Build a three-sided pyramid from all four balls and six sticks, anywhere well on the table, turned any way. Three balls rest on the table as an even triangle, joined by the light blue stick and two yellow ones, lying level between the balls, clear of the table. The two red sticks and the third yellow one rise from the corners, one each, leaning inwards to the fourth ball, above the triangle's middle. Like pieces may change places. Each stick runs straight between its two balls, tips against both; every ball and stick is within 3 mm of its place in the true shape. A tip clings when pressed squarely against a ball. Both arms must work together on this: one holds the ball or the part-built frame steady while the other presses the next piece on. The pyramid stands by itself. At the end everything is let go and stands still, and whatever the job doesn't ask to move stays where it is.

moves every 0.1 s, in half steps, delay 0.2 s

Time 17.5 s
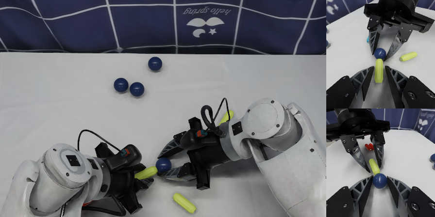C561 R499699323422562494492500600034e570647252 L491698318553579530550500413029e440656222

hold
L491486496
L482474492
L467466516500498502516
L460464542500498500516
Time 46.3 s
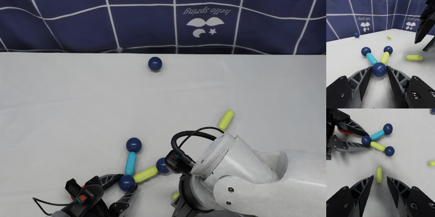C561 R512690304480596517563500578034e597612269 L481699314559547565574500433034e454651196

hold
hold
hold
hold
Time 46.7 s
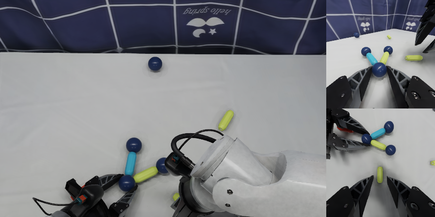C561 R511690303479596517563500578034e596612270 L481699314559547565574500433034e454651196

R497514503
R495528503500502498500
R494542499
R492546500e482492520
R495540497e485482524
R498524511
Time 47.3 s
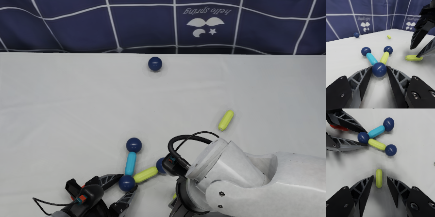C561 R510698303480597516564501577034e594614271 L481699314559547565574500433034e454651196

R498510509
R500504500
R500502498498500500474
R500502498498500500474
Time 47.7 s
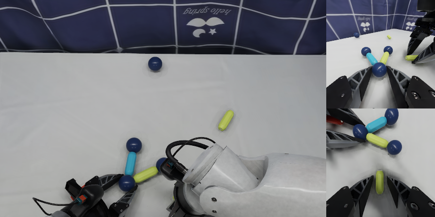C561 R510701305480597517564500577034e592612273 L481699314559547565574500433034e454651196

R502502500500500500487
R502500498500500500491
R502500498500500500491
R500500498500500500491
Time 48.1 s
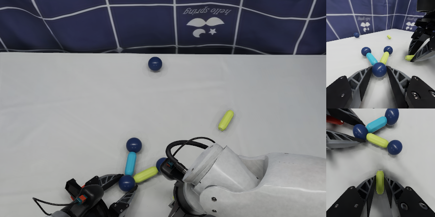C561 R510701305480597517564500577018e592611274 L481699314559547565574500433034e454651196

R500482500
R500462500
R478446531e484454532
R459442556502496502490e462446551
R433442595506490501490
R417452608504490499490
